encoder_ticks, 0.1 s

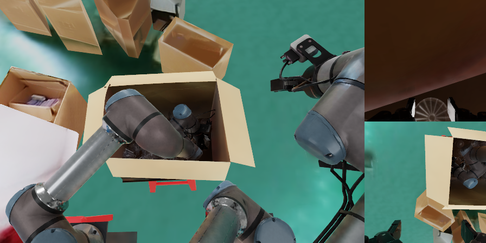R joints 46 -128 111 -94 -71 -41, 367 -350 775, 47 0 -89, -1 100 0, 87. L joints 42 -14 85 -172 -118 -120, 464 -202 51, -23 -44 -87, -93 36 6, 51. Camera 38 -48 1312, 41 -2 -91, -5 -100 0
2569,597,3315,981,1239,1583,87,2529,1889,3014,86,702,684,51

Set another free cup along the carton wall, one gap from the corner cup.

2569,597,3315,981,1239,1583,87,2529,1889,3014,86,702,684,65
